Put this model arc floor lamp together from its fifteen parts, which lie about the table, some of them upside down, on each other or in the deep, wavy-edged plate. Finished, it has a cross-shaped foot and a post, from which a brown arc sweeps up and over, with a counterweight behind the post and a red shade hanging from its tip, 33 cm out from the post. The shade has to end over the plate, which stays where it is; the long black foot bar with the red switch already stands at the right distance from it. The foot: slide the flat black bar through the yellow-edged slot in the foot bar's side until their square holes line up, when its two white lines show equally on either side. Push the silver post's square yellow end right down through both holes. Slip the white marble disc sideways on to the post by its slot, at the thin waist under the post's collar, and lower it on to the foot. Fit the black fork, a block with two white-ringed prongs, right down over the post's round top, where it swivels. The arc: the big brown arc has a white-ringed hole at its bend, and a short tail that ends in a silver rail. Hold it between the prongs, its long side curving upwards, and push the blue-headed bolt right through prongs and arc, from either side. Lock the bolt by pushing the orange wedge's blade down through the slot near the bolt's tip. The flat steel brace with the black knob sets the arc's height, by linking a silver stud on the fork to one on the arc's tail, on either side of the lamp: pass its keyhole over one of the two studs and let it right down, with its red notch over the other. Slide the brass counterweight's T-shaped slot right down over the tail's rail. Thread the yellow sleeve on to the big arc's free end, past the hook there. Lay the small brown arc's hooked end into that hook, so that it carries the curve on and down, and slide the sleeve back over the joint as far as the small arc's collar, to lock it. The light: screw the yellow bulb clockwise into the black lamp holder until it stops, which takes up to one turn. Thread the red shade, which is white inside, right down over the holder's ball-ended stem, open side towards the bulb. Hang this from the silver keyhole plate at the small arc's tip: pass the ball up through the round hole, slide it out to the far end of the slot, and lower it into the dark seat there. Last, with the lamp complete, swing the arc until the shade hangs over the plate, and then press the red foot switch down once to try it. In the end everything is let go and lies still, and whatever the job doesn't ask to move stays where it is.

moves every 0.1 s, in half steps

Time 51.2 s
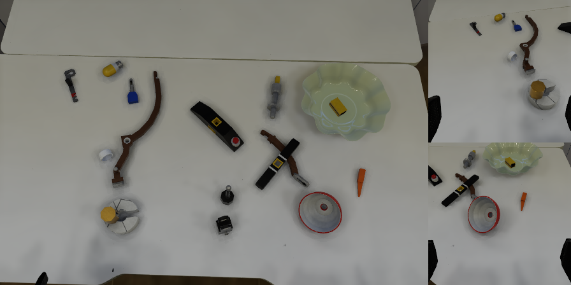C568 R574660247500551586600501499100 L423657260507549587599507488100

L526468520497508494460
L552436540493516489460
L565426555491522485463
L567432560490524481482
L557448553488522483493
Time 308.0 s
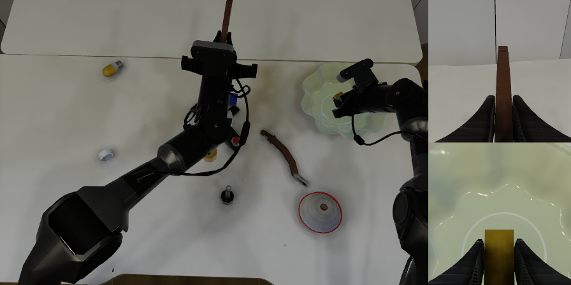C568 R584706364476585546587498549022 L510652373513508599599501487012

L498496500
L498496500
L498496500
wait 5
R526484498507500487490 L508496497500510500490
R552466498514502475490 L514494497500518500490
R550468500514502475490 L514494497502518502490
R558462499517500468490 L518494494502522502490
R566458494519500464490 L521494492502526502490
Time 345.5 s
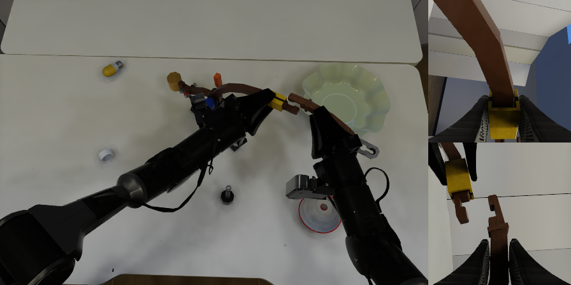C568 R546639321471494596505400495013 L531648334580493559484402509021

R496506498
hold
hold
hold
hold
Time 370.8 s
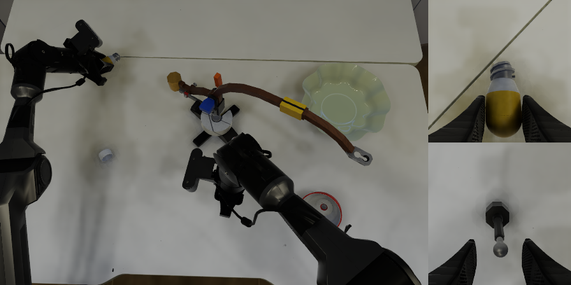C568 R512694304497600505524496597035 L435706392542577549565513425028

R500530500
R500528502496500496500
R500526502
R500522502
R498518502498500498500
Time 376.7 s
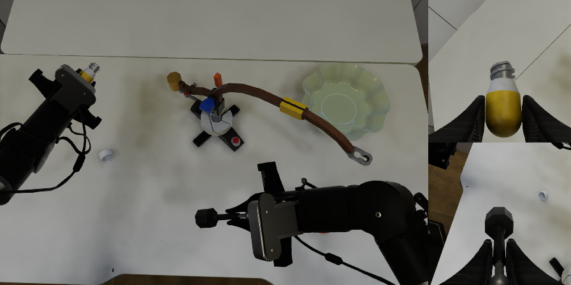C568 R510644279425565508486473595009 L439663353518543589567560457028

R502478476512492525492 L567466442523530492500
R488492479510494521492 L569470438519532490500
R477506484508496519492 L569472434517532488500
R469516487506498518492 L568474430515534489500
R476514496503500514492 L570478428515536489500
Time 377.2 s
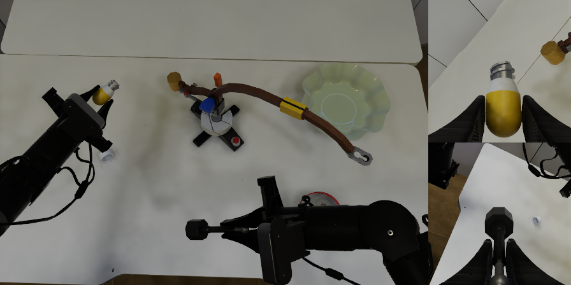C568 R507642274416553508486464592009 L451659341538532587561562451028

R488510501501502508492 L570480426513536487500
R496506504 L568482426511536487500
R499508506 L566484422509536487500
R500508504 L563488418507536487500
R500508504 L561490414505536488500
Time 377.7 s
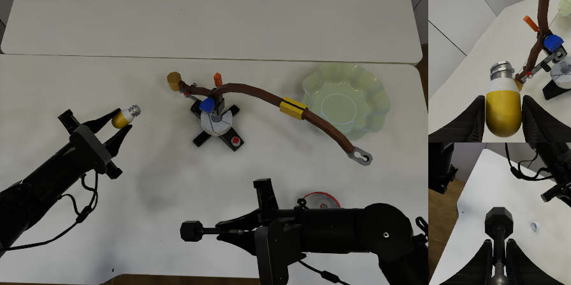C568 R505643274414551508486463592009 L463657327558525578553561441028

R500506504 L559492413503536488500
R500504502 L557492411503536488500
L554494409501536486500
L552494407499536486500
L550496405497538486500
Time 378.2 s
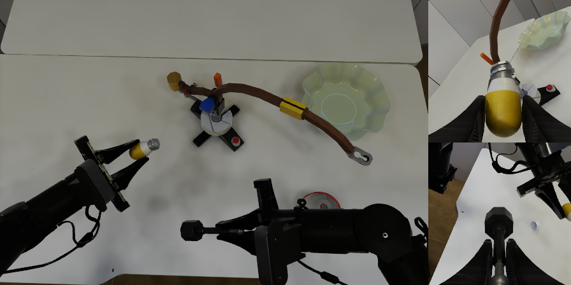C568 R505643274414551509487463592009 L472656310575520563543557430028

L546496408497536488500
L542498404495536488500
L538500402495536488500
L534502407493534489500
L526500429495526490500
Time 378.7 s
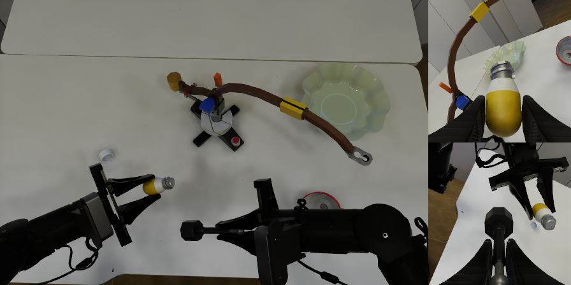C568 R505643274414551509487463592009 L479657294588517545530553421028

L519498438495522492500
L515498444495520492500
L515500444493520493500
L514500451493518493500
L510498457495516494500
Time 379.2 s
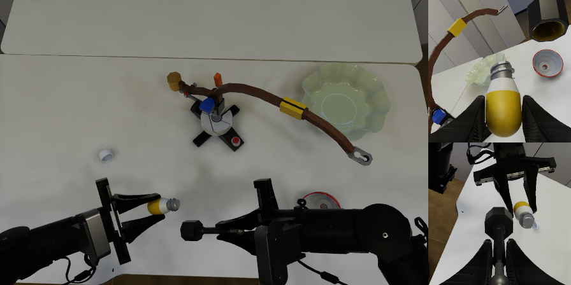C568 R505643274414551509487463592009 L482657286592516535523550416028

L509498461495514494500
L509498463495512494500
L507500465495510494500
L507498467497510494500
L507498469497510494500
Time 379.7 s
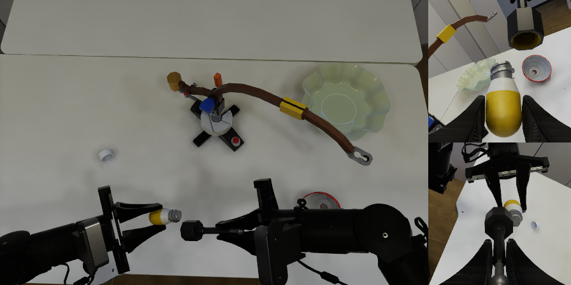C568 R505643274414551509487463592009 L482658282594516531520548415028

L508498475497510494500
L506498479498508496500
L504498482498506496500
L505498484498506496500
L505498486498506496500
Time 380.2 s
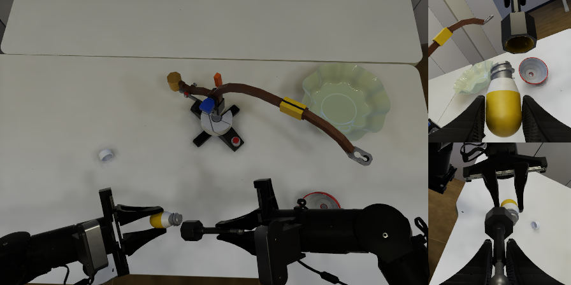C568 R505643274414551509487463592009 L483657280595515529519548414028

L505498486498504496500
L503498488
L501500492
hold
hold
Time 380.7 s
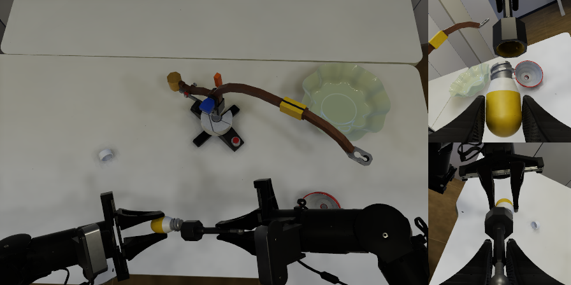C568 R505643274414551509487463592009 L483658278595514527517547413028

hold
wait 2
R499502506
R497506510498504500492
R495506512
R493508513496506502492
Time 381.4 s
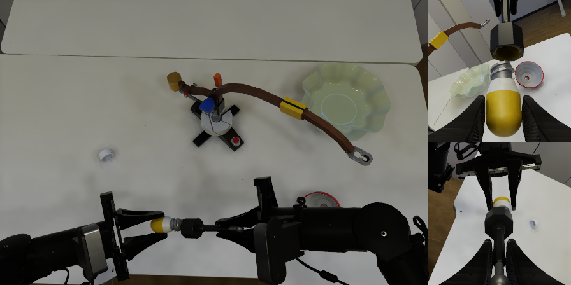C568 R505644275414551510489463592009 L483657278595514527518547413028

R493506509
R494504505
R496502502
hold
hold
hold
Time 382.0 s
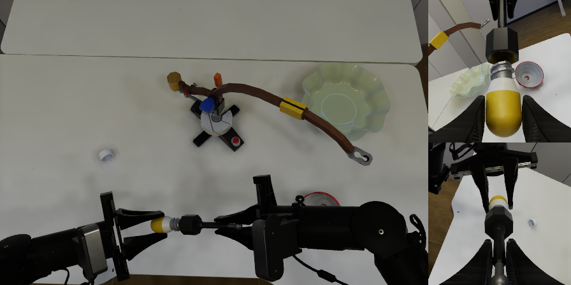C568 R505644276414550511491464593009 L483657278595514527518547413028

hold
hold
hold
hold
R500498500500498500492
R500496500502498500492
hold
R500496500
R500496500
R500496500
R500496500
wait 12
R496500498
R494502501
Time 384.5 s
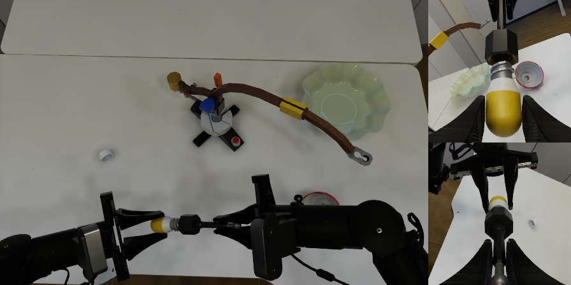C568 R504644277414550511490464593009 L483657278595514527518547413028

R492504501
R490504501
R490506503
R490508503
R490510505
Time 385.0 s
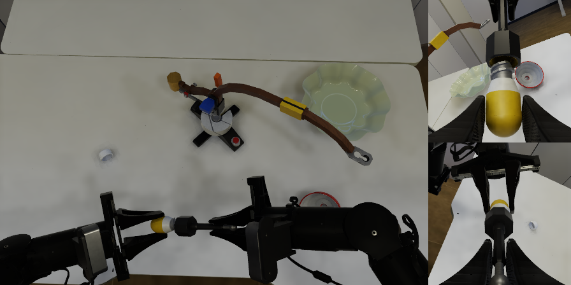C568 R503644276414550510489463592009 L483657278595514527518547413028

R488510505
R488512503
R486512503
R488510501
R490510499494500501492 L502496498
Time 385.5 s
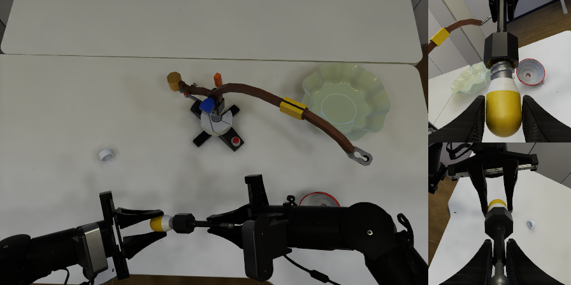C568 R502645277415550512490462592009 L483658279595515528519547414028

R492508497494498501492 L504494496
R492508497494498501492 L504494496
R492508497494498501492 L504494496
R492508499494500501492 L504496496
R492508499 L504494496
R492506497 L504494496
R494506495 L504494496
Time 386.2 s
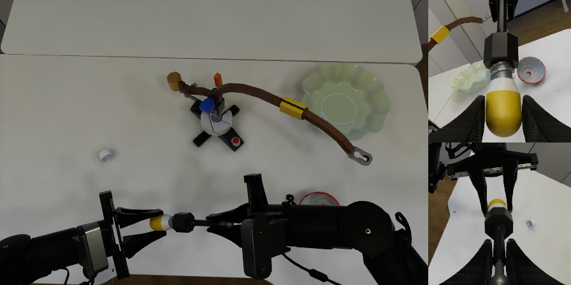C568 R502645277415551512490462592009 L483658280594516529519547414028

R494504495 L503492494
R494504495 L503492494
R494504495 L503492494
R495504494 L503492494
R495504494 L505492494502506498500
R496504496 L505492494502506498500
R496504496 L503492494
R496504496 L503492494
R496504496 L505492494
R496504496 L504494496
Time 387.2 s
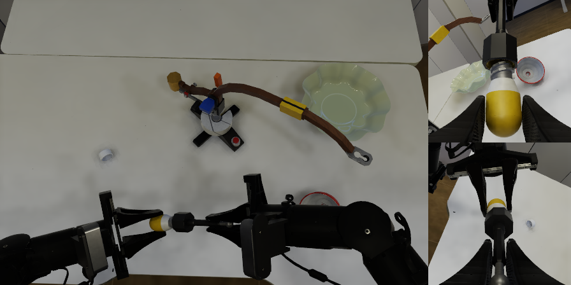C568 R502645277415551512491462592009 L483658279594516529518547413028

R496504496 L504494496
R496504496456522506492 L504492496
R496504496417544511492 L504492496
R496504496389562516492 L504490496
R495502494379566516492 L504492498
R496502496375568517492 L502494496
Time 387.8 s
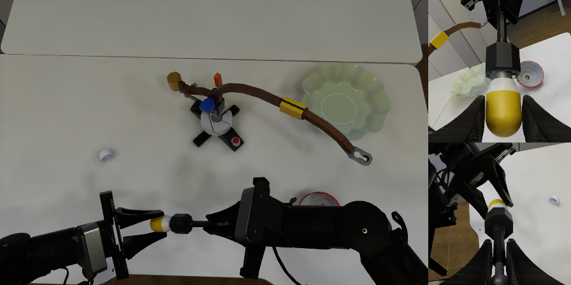C568 R501646277415551511524520595009 L483657279595514527517547413028

R500502500377570517492 L500500500
R500502500377570515492
R500500500377570515492
R502500500377570515492
R502500502377570515492 L500502504
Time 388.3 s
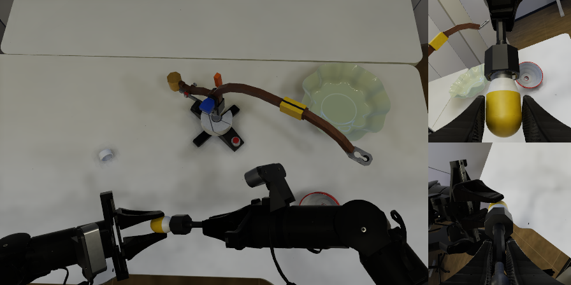C568 R501646276415551511552581526009 L483657278595514526517547413028

R502502502379570515492 L500502504
R502502502379570515492 L498502504
R502502502379570515492 L498502504
R502502502377570515492 L498504504
R504502502377572515492 L498504504
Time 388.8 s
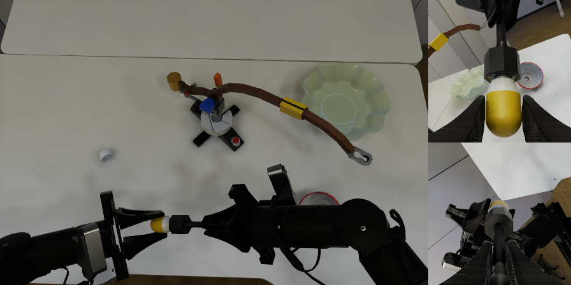C568 R500646275415551510537572441009 L483657278595514526517547413028

R504502502377570515492 L500504502
R504502502377570515492 L500504502
R504502502379570515492 L498504502
R506502501377572515492 L498504502
R506502501377572515492 L498504502
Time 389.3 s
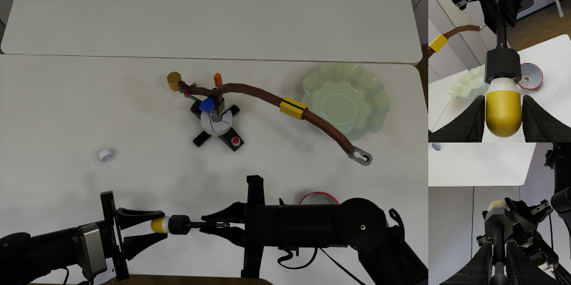C568 R500645275414551509490501400009 L484657278596514526517547413028

R506502501416550509492 L498504502
R506502501454528504492 L498504502
R506502501484510501492 L498504502
R506502499490506501492 L498504502
R506502501494506501492 L498504502
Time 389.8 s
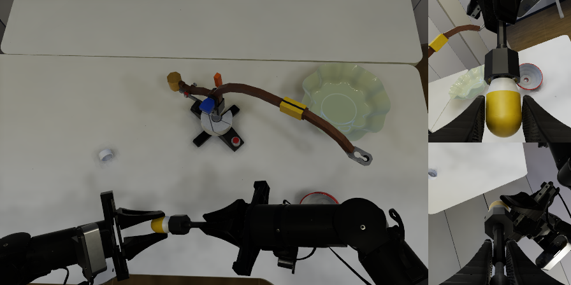C568 R500645276414551509472468410009 L484657278596514526517547413028

R506502501494506501492 L498504502
R506502501494504501492 L498504502
R504502500 L498504502
R504502498 L500504502
L500504502
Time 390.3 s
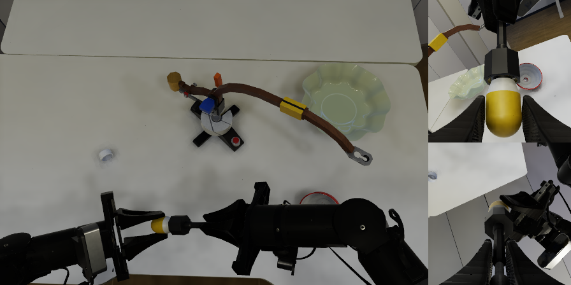C568 R500645276414551509470465411009 L484657278596514526517546413028

hold
hold
hold
hold
R502498500502500500514
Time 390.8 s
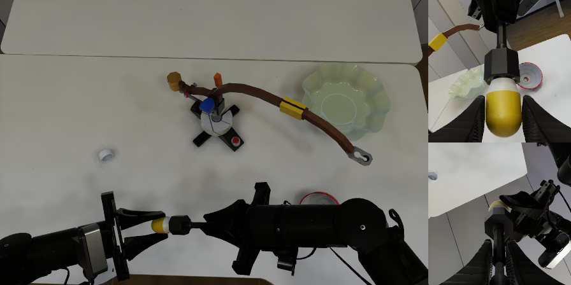C568 R500646276414551509470465411010 L484657278596514526517547413028

R502498500502500500509
R500498500502500500505
hold
hold
hold
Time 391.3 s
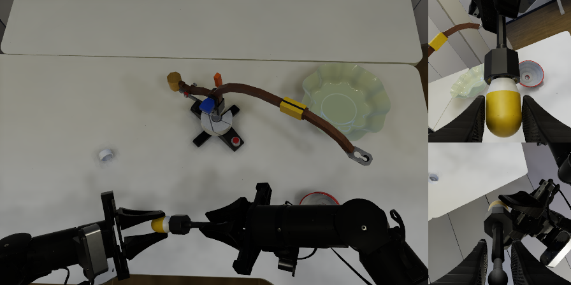C568 R500646276414551509469464412017 L484657279595515527517548414028

hold
R500498500542476494500
R500498500581454489500 L500498500
R500498500609438487500
R498498498619432484500
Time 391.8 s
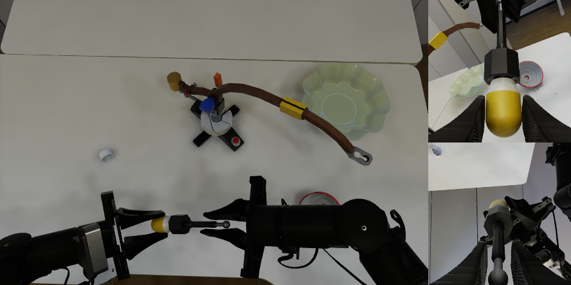C568 R500646276414551510491504400017 L484657279595515527517547413028

R498500498621430484500
R500500498621430484500 L500498500
R500500500623428483500
R500500500623428483500
R500500498583450489483
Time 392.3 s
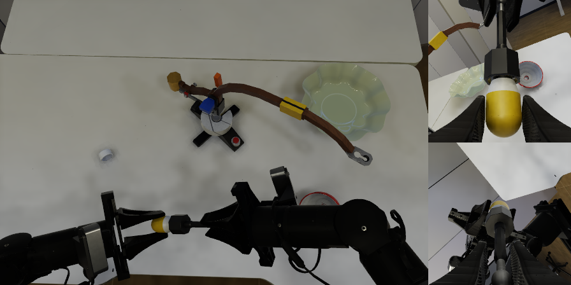C568 R501646276415551510536573442013 L484657279595514527517547413028

R500498498545474492483
R498498498516490497492
R500498500508494497492
R500498500506496497492
R500500500476514502492
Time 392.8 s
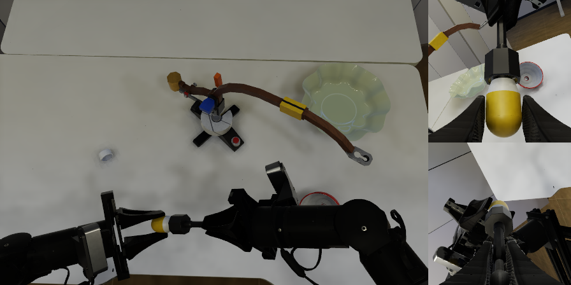C568 R501646276415551510541578452009 L484657279595514526517547413028

R500500500444532507492
R500500500418546509492
R500500502407554512492
R498500500401556513492
R498500500401556513492
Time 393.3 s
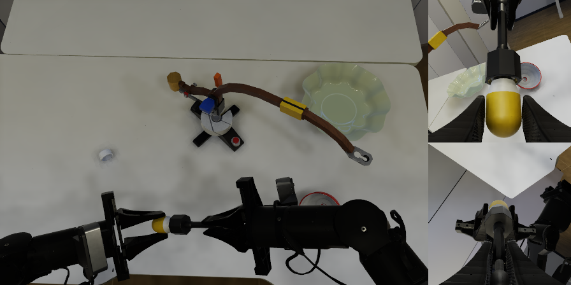C568 R501646275415552510517545412009 L484657278596514526517545412028

R498498500429540510492
R498498500459524508492
R498498500478510504492
R498498498486506503492
R498498498490504503492
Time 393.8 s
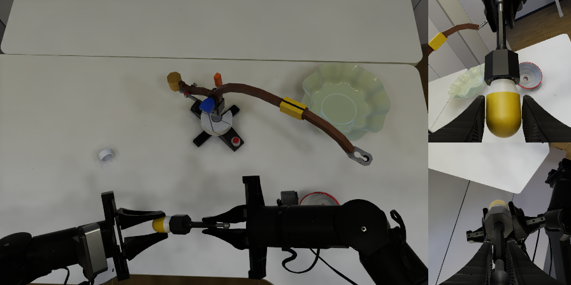C568 R500646275415552510505526403009 L484657278596514526517547413028

R498500498490504503492
R498500498492504503492
R498500498494502503492
hold
hold
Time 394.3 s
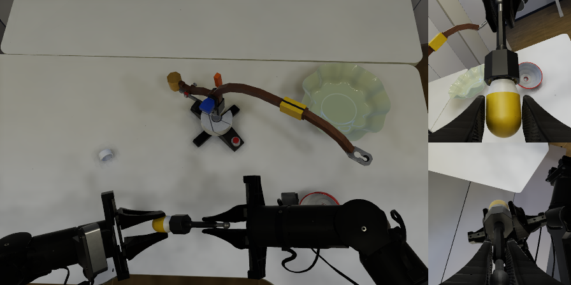C568 R500646275415552510503523403009 L484657278596514526517547413028

hold
R498500498498500500514
R498500498498500500514
R500500500500500500510
R502504504
R502504504506498497500
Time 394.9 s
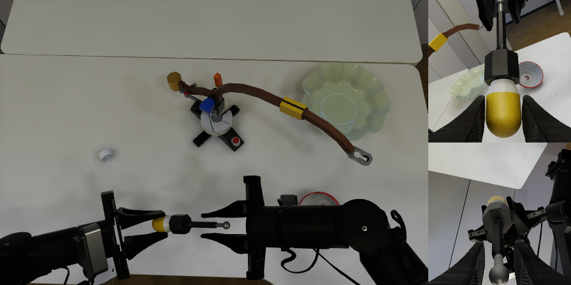C568 R500645275414550509501520402021 L484657279595514526516548414028

R502504502506498497500
R502504502
R502504502
R502504502
R502504502
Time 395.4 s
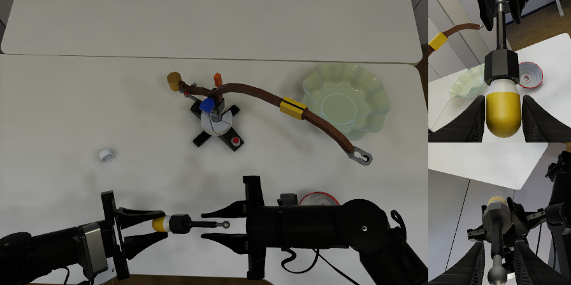C568 R500645275414551509502522402021 L484657279595514526517547413028

hold
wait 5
R538476497
R578454493502504500500
R595438486507514507500
R591430482513522515500
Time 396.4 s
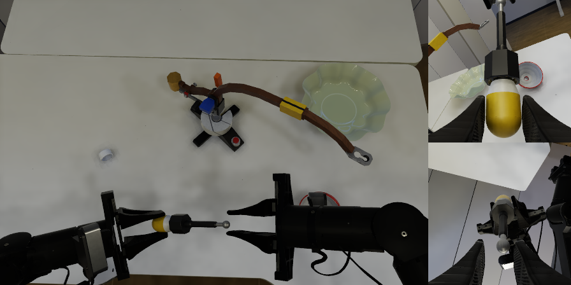C568 R510641276415551513499524403021 L484657279595514526517547413028

R584458475517530515509
R580484471517534513509
R552496475513524509500
R538520477508516499500
R534542477503510492500
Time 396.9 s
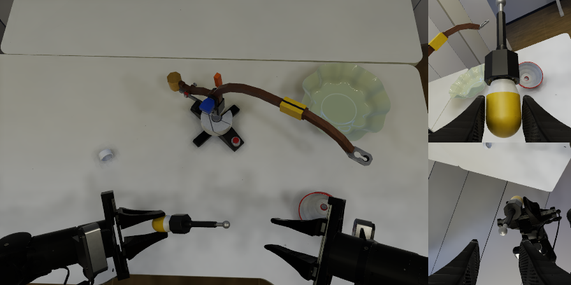C568 R525639271417544535478532408030 L484657279595514526517547413028

R540560474503510486500
R529544481503508488500
R525548482501502484500
R527558482498500480500
R531572481498498474500
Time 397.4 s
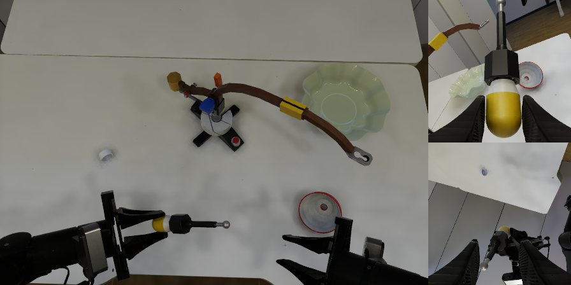C568 R531651266424554537480534408030 L484657279595514526517547413028

R532578479497494470500
R534580479495490466500
R531568483495490470500
R535566485497488468500
R539570485497482464500
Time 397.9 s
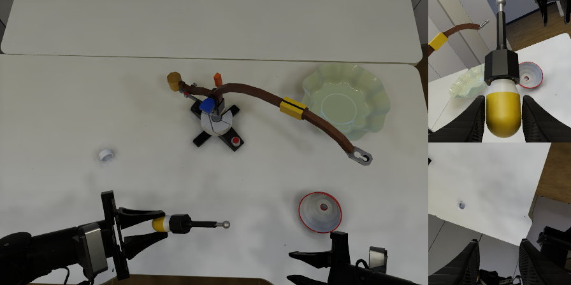C568 R537666261435570529495535406030 L484657279595514526517547413028

R529554489496486474500
R531552491496484472500
R536554493495480468500
R544558496495474464500
R548558500495470462500
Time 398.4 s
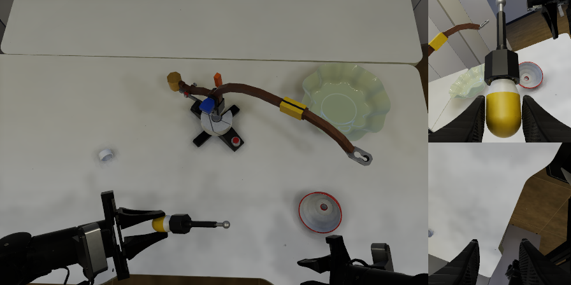C568 R545678259448584518516530406030 L484657279595514526517547413028

R551550504497468464500
R549542512499466464500
R550534524501464466500
R551528532503464466500
R552524540503462468500
